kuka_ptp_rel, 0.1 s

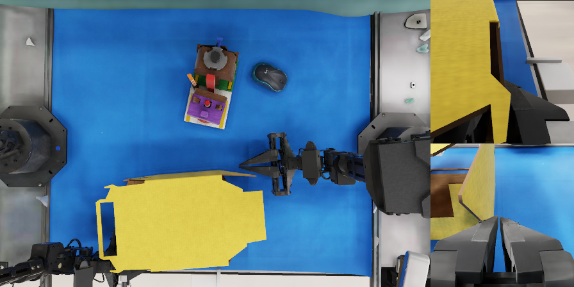R joints 7 37 63 2 -97 2, -38 -83 56, -9 100 -4, 100 9 -1, 0. L joints -65 35 41 -65 -81 13, -268 133 64, 0 -100 -7, -100 0 0, 3. Camera 3 -3 722, 2 0 -100, 2 -100 0

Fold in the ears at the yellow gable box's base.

R: PTP_REL {A1 2.00, A2 -0.52, A3 -0.52, A4 1.97, A5 1.01, A6 0.11}
R: GRIP(0.5)
L: GRIP(0.0)
